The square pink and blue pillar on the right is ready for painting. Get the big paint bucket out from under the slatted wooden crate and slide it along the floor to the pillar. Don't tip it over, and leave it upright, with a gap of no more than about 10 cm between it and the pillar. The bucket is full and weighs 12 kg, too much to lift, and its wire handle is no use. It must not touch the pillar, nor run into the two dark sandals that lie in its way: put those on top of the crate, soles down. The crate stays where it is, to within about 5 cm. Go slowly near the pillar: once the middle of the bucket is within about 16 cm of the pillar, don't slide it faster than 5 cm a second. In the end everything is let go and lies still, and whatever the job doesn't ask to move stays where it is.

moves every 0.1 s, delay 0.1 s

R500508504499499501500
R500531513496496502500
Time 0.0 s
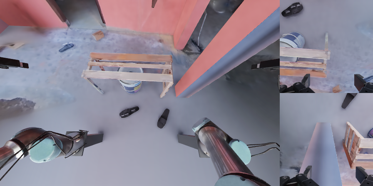C568 R641586314499588547400497502088 L358582313499587549400501497088

R498566526491492505500
R489609536486487507500
R489597530487489506500
R474628529484485507500
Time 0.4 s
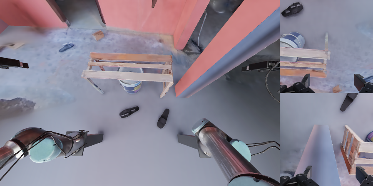C568 R640603321492591540400493495088 L358582313499587549400501497088

R477598519487489505500
R460629513483485506500
R467600506487488505500
R448630495482484505500
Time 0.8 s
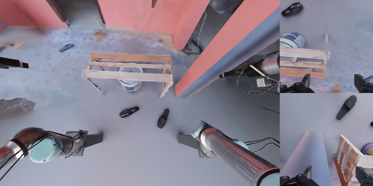C568 R635627325484595529402488486088 L358582313499587549400501497088

R458601492486488504500
R441624476483484504500
R454594477487488503500
R442610460484485503500
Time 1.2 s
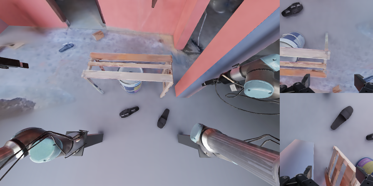C568 R624655324478597514404482477088 L358582313499587549400501497088

R437612446482484502500
R449589453486487501500
R452581448486487501500
R463561456489490500500
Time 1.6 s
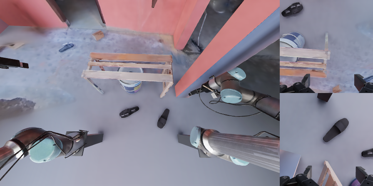C568 R610680314475597498408476468088 L358582313499587549400501497088

R475542467492493500500
R484526479495496500500
R492514488498498500500
R496506494
